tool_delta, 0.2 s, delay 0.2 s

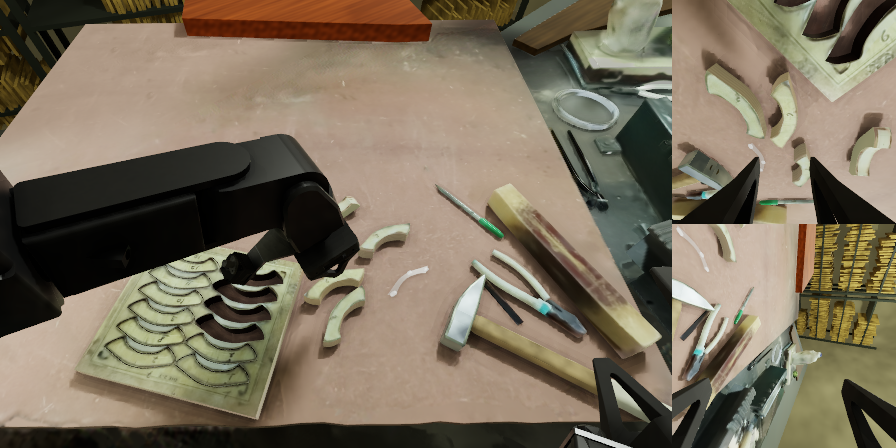R 228 268 94, -4 34 94, -1 -94 34, 99. L -8 412 238, 21 97 7, -50 5 87, 39. Camera 500, 0 81 58, 100 0 0

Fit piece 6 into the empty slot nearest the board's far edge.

R498501500 L494506515497500508499
